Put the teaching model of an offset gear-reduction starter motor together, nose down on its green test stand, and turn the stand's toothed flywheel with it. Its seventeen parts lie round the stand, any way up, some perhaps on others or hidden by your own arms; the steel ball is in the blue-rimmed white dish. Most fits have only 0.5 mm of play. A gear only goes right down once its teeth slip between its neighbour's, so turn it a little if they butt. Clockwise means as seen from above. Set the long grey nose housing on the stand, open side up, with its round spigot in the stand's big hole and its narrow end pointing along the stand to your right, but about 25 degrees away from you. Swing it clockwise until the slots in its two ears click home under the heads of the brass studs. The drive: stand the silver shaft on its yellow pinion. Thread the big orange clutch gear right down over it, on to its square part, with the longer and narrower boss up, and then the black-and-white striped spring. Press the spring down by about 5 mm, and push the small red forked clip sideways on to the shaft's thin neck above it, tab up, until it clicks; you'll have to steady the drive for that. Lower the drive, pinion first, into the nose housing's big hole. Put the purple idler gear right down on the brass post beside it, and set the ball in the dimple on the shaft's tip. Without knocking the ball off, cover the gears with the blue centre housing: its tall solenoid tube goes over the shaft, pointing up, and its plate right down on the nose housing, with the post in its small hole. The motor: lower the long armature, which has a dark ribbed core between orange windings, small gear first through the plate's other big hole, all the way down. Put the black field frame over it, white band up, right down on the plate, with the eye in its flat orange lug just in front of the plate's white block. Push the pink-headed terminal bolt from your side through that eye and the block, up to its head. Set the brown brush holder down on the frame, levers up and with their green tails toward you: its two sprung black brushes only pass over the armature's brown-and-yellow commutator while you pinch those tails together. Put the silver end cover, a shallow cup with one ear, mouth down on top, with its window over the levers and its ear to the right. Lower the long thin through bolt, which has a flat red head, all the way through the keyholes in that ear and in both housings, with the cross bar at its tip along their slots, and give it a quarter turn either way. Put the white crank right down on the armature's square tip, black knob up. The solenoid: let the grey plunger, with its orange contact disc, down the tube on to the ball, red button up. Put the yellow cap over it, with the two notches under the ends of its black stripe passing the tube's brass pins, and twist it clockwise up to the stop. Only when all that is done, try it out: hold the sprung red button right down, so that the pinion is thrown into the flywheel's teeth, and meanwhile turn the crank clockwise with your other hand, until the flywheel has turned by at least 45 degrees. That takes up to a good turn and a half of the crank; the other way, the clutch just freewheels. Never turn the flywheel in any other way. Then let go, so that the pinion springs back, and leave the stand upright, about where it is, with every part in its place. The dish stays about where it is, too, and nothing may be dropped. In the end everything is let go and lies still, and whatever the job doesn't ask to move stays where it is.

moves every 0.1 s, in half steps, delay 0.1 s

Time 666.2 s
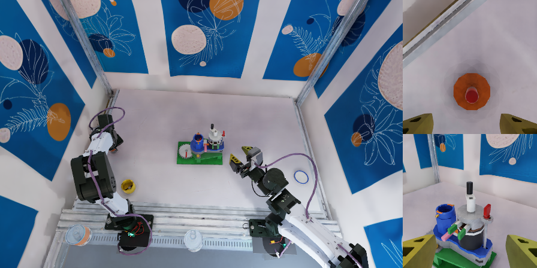C557 R540686351444503583583500556055 L391729379464588530567502574052

L491524520508504502500
L493524516506504502500
L498526510504506500500
L498528508502506500500
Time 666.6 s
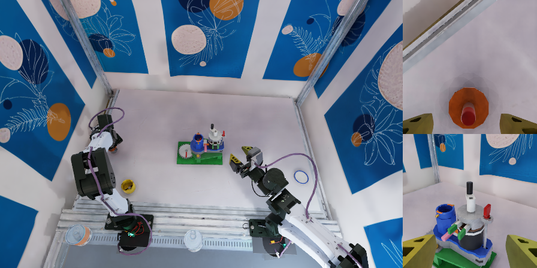C557 R540686351444503583583500556055 L389731382463587532566501575052

L500528506500506500500
L500530506500506500500
L502528504500508500500
L502520502502508500500
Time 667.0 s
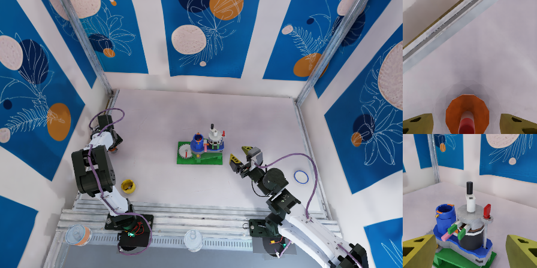C557 R540686351444503583583500556055 L388734384463587532566501575052

L504516500500508500500
L506516498500508500500
L508516498500508500500
L508516498500508500500
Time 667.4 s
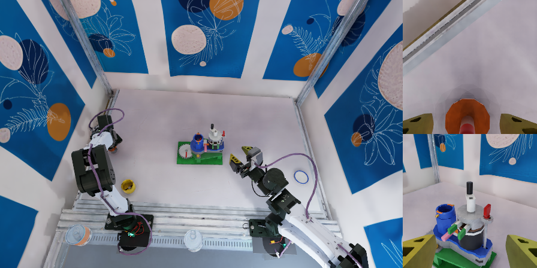C557 R540686351444503583583500556055 L387734384462587532566501575052

L508514500500506498500
L506506502
L506502504
L504504502
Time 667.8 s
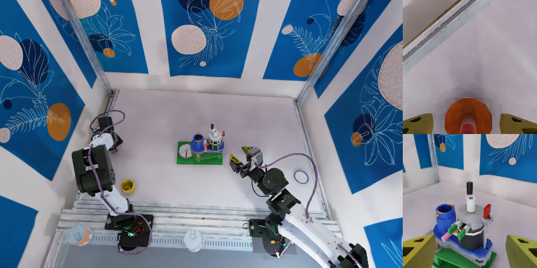C557 R540686351444503583583500556055 L388735383463587533568501574052

L504504500
hold
hold
L502502498498500500460
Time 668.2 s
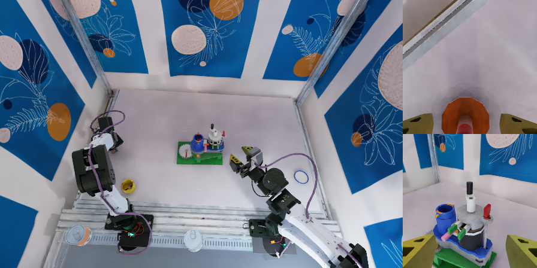C557 R540686351444503583583500556055 L388735384464587534568500573052

L500500498498500500460
L500500498498500500467
L500500498498500500487
L500500498498500500489
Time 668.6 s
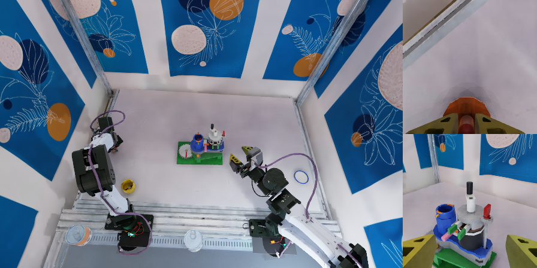C557 R540686351444503583583500556055 L388735384464587534568500573012

L500500498498500500489
L500500498498500500489
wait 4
L508482490494500498490
L515464479488502497490
L535434486492514498490
L550406498500526500490
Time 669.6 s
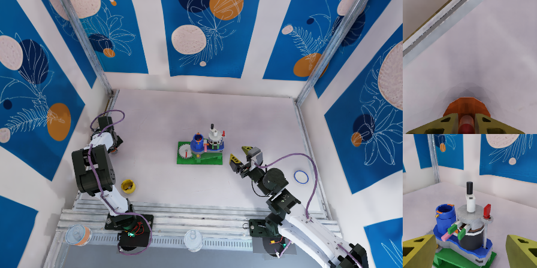C557 R540686351444503583583500556055 L389735382465589529569503573012

L577388511508538502490
L593384516512548501490
L599400512512548499490
L594418504508546500490
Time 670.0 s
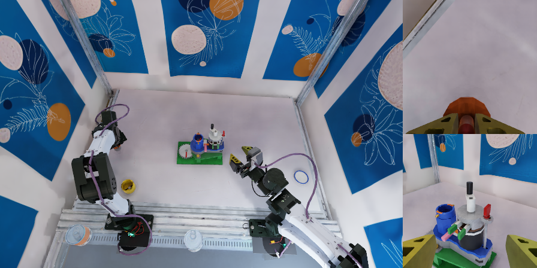C557 R540686351444503583583500556055 L401722382471589535582504557011

L576432501506538500490
L576430503508536500490
L578426504510538498490
L574426505512534497490
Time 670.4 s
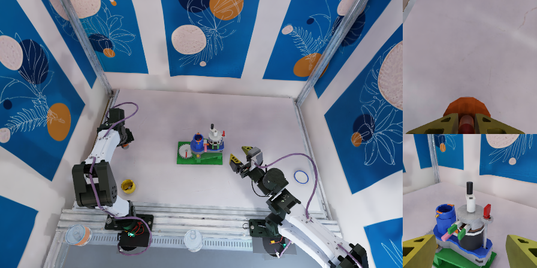C557 R540686351444503583583500556055 L413717382479590538591505540011

L576422507512536497490
L580422504512538497490
L574428503512536497490
L578426500512536495490
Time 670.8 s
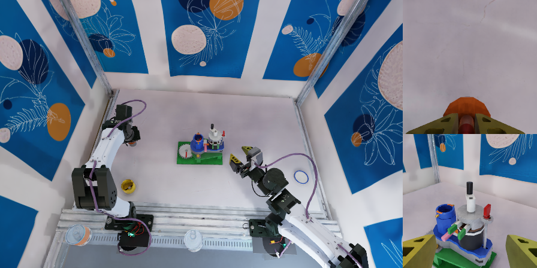C557 R540686351444503583583500556055 L424711382487590541597504523011

L580422498512538495490
L574424501512536495490
L580424498512538495490
L582424496512538495490
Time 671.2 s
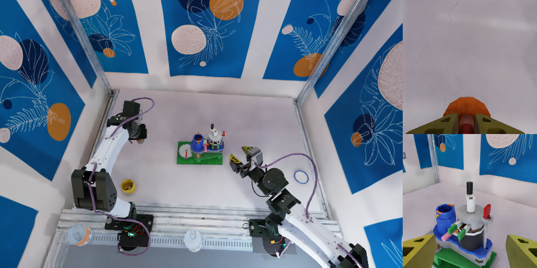C557 R540686351444503583583500556055 L434705383494590543600503508011

L576430497512536495490
L578430496510536494490
L580434494508538494490
L576440497506536494490
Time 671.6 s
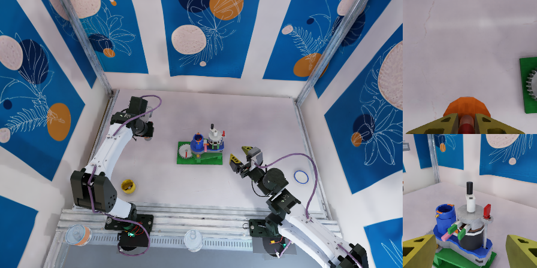C557 R540686351444503583583500556055 L445697382502589545599503490011

L582446496506538494490
L584452496504540496490
L578456496504536496490
L584454496506538494490
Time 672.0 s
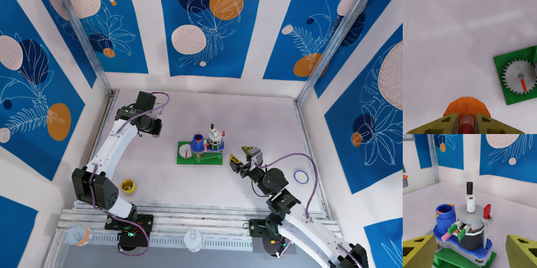C557 R540686351444503583583500556055 L456691382511589544596503472011

L586456496506540494490
L578460496506536494490
L584464496506540494490
L588468494504542494490
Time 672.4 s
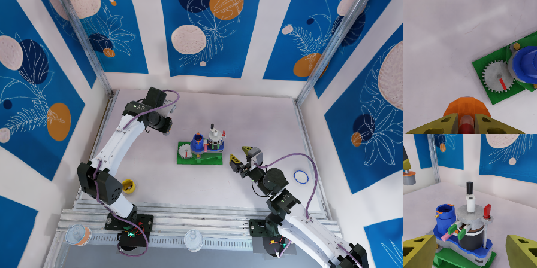C557 R540686351444503583583500556055 L469686383519589542589503454012

L578470494504536492490
L584474494506540492490
L588478492506542492490
L580478494506538492490
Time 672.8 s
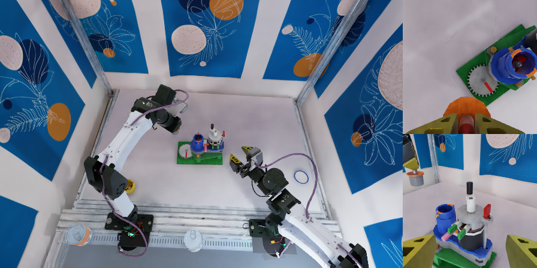C557 R540686351444503583583500556055 L479685383526589538580502440012

L584480494504538492490
L578482492504536492490
L580482492504534492490
L572484491504532492490
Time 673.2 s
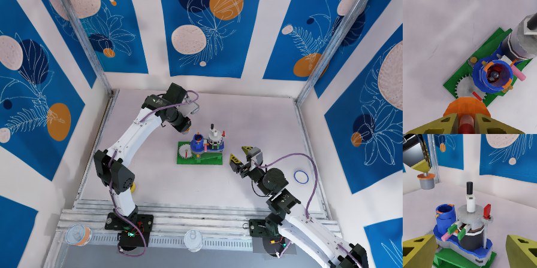C557 R540686351444503583583500556055 L490686383532589533569502427012

L560486491504526490490
L548488492504522490490
L542490492504518490490
L542488496506516490490
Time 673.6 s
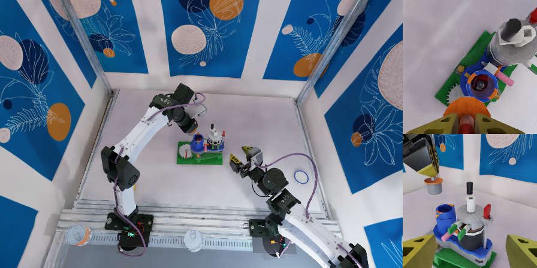C557 R540686351444503583583500556055 L496687382535589528560501420012

L542486498506514490490
L542484500506514490490
L542482502507514488490
L540482500507514488490
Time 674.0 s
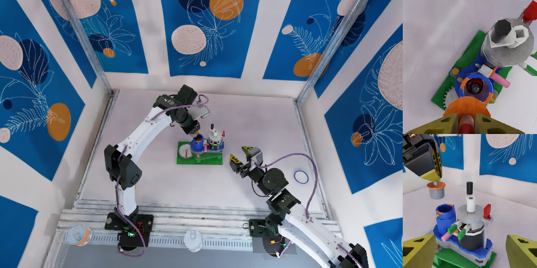C557 R540686351444503583583500556055 L499690382536590526556501417012

L536480500507512488490
L532478503507508488490
L530478505507506488490
L528474505507506488490
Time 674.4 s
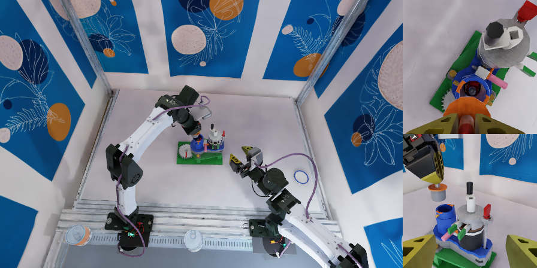C557 R540686351444503583583500556055 L500690381536590524554501416012

L528474505507506488490
L528474503507506488490
L524478503505506488490
L516484503506504492490
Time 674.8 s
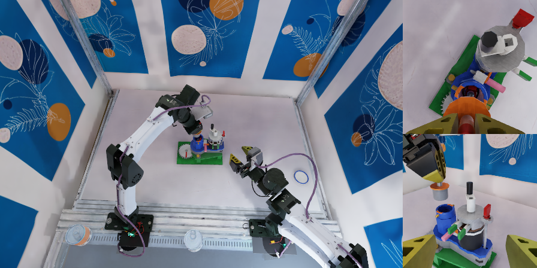C557 R540686351444503583583500556055 L502689381539589525553501415012

L508488504504502494490
L502492502
L500494500
L498496498
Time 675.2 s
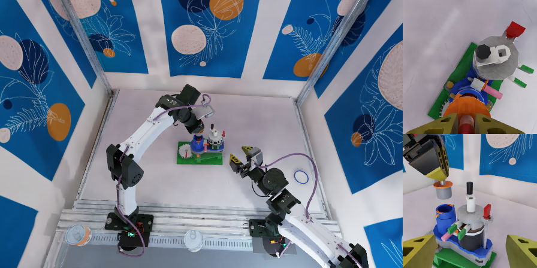C557 R540686351444503583583500556055 L504688382542587526552500414012

L496496498
L496496500
L496496498
L496496498
L496496498
L496496498
L498496498
L498496498
L498498498
L498498498
L498498498
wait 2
L498510498
L496522498
L496532498498498500490
L498534502
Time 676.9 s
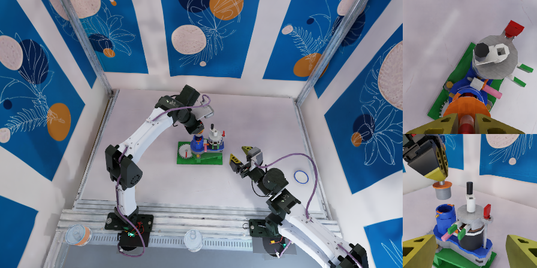C557 R540686351444503583583500556055 L504688381542587526552500414012

L502528506
L502524506
L500522504
L500522502
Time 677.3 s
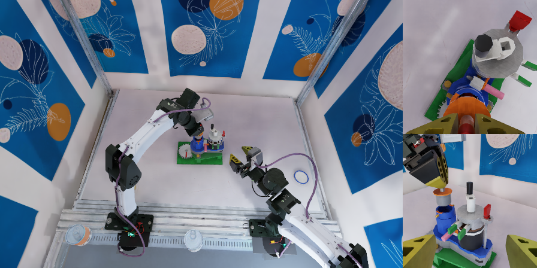C557 R540686351444503583583500556055 L504692381542587525552500414012

L500522502
L500518504
L500514502
L500508502
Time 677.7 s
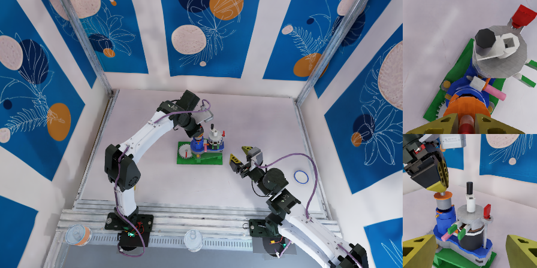C557 R540686351444503583583500556055 L504694381542587526552500414012

L498508500
L498508500
L498508500
L498508500
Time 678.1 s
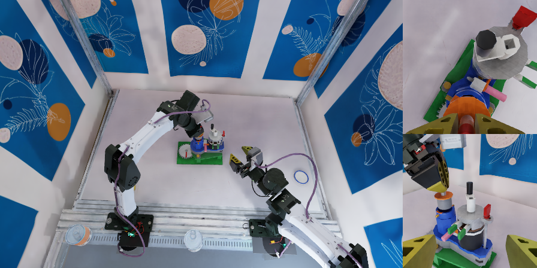C557 R540686351444503583583500556055 L504695381542587526552500414012

L498506500
hold
hold
hold
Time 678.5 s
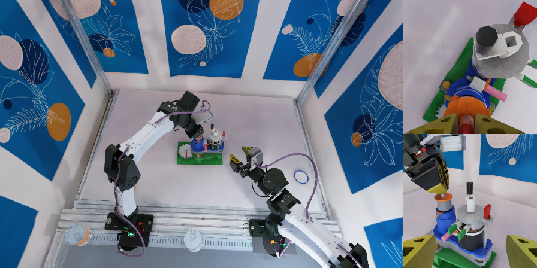C557 R540686351444503583583500556055 L504695381542587526552500414012

hold
L500508500
L500514500
L502516500
L500516502
L498516502498498498490
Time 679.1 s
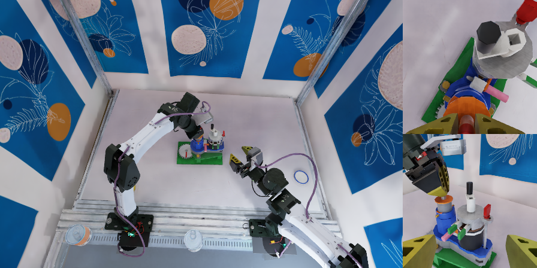C557 R540686351444503583583500556055 L504697381542587526552500414012

L498518502
L500512502
L500506502
hold
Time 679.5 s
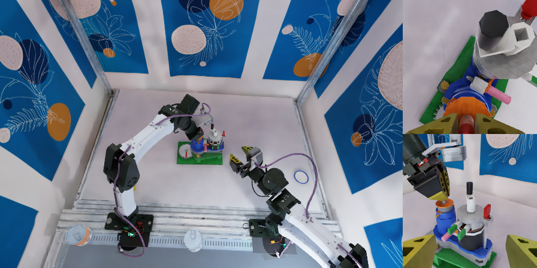C557 R540686351444503583583500556055 L504700381542587526552500415012

hold
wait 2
L500500500500500500490
L500500500500500500539
L500500500502500502539
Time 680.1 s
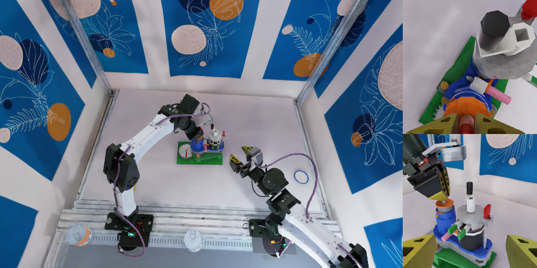C557 R540686351444503583583500556055 L504700381543587525552499415017

L500500500500500502529
hold
hold
hold
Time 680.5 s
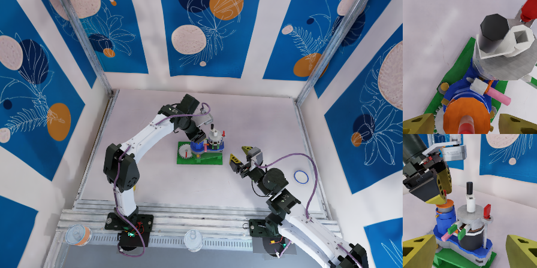C557 R540686351444503583583500556055 L504700382543587526552499415050

hold
hold
hold
hold
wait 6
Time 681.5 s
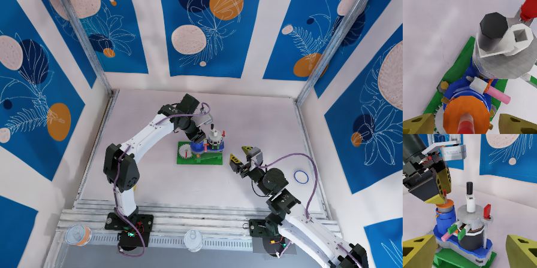C557 R540686351444503583583500556055 L504699381543587525552499415050

hold
hold
L490492490498502502500
L479482481496502504500
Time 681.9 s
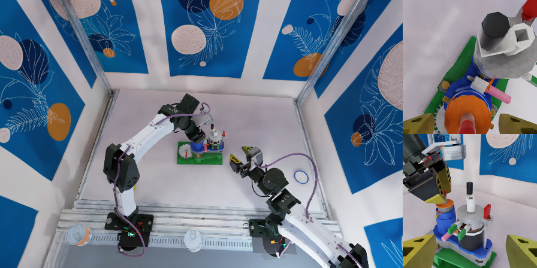C557 R540686351444503583583500556055 L503699381542587526552500415050

L463468472492500506500
L448456464492496506500
L428466459488490511506
L414484452485486515506
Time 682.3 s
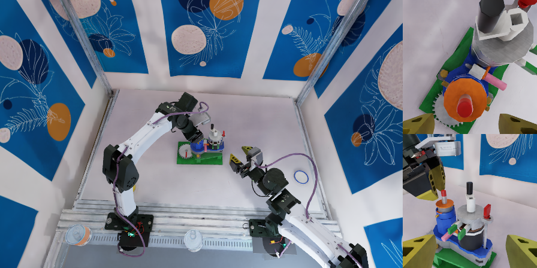C557 R540686351444503583583500556055 L498696378538590522554498416052

L430498461487488515500
L430522457481486517500
L426542451475486519500
L424550449473484521500
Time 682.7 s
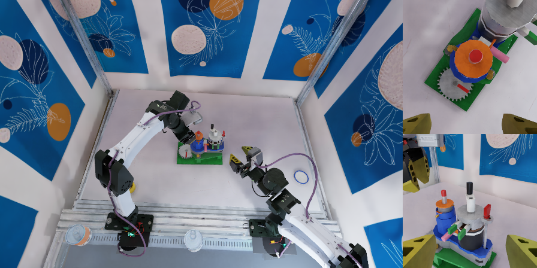C557 R540686351444503583583500556055 L490694374533592521559497419055

L418548448473482521508
L417546446473482521508
L421542446475482521500
L419542444473482521500
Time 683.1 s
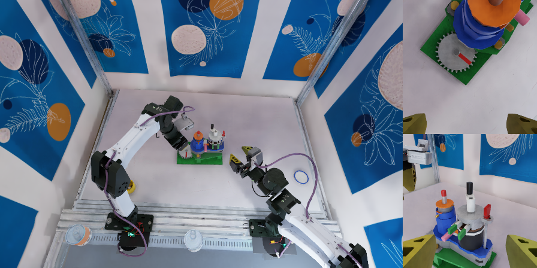C557 R540686351444503583583500556055 L477701369521597511567494426063

L417544442471482523500
L419544444473482521500
L417544440471482523508
L415544438471482523508
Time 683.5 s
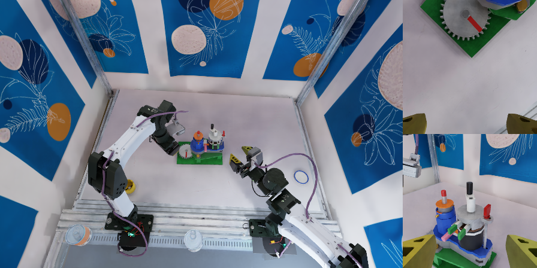C557 R540686351444503583583500556055 L468706364512599503572493431065

L421540440473484521505
L417542438471482523505
L417542436471482523500
L421540436471484523500
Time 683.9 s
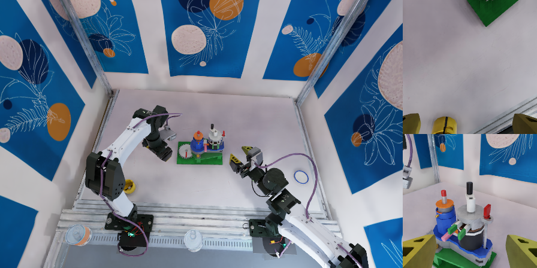C557 R540686351444503583583500556055 L457712359503600494579493439074

L419540434469484523500
L417538432469484523500
L421536434469484523500
L419536430467484524508
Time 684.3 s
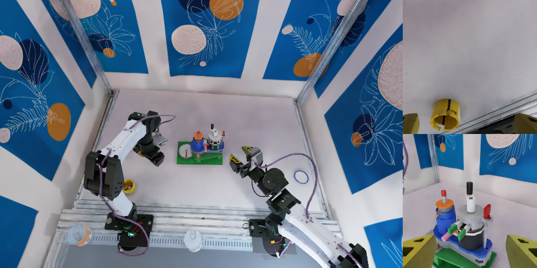C557 R540686351444503583583500556055 L446719354495598483585495447075

L419538428467486524508
L419540426465484524500
L427536427465486522500
L441532435467490518500
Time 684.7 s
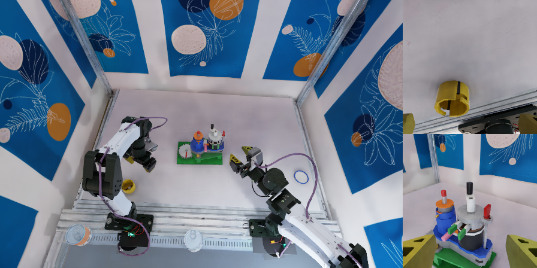C557 R540686351444503583583500556055 L435724348488596473590498456082

L451530438469492515500
L466524448472496511500
L470522451474496509500
L474520453474496507500
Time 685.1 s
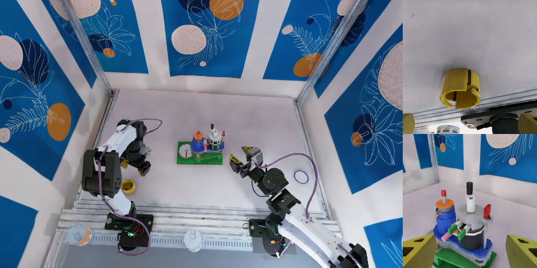C557 R540686351444503583583500556055 L429727344484593467592501460082

L474522451474496507500
L476522453474496507500
L476520455476496507500
L478518457476496507500
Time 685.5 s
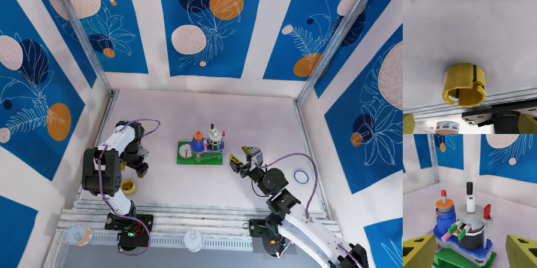C557 R540686351444503583583500556055 L426728342483591462593501463082

L478518457476496507500
L482516459478498505500
L486514461480498505500
L490512462482500503500
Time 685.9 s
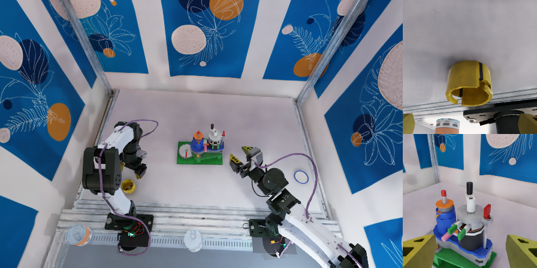C557 R540686351444503583583500556055 L424729341482590460593502464082

L492512462482500503500
L492510462482500503500
L492510464482500503500
L495506470484500501500
